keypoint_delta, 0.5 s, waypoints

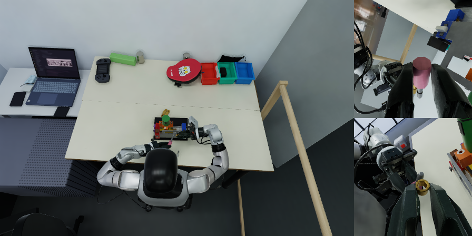R 30 935 405, -96 26 -5, 10 54 84, 13. L -22 982 369, 89 31 32, -43 40 81, 17. Camera 1126, 2 88 48, 100 -2 0

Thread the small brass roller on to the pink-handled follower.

R488498518499485501493475475 L500500499506492488492506515
